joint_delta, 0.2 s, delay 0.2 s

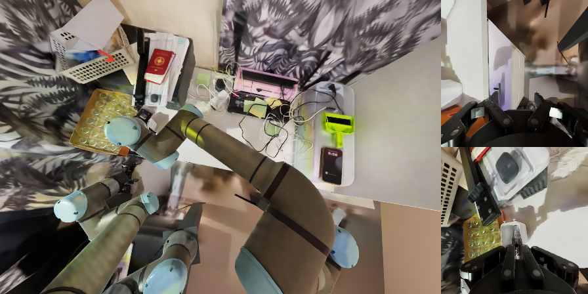R joints 134 -39 60 -140 -96 -99, 580 406 120, 41 26 -88, -52 -73 -45, 9. L joints 107 -72 144 -180 -103 -54, 387 498 -3, 35 -13 -93, -87 32 -37, 87. Camera 320 119 720, 18 -10 -98, -15 -99 7

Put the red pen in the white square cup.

R499500499499503494520 L500500500500500500499
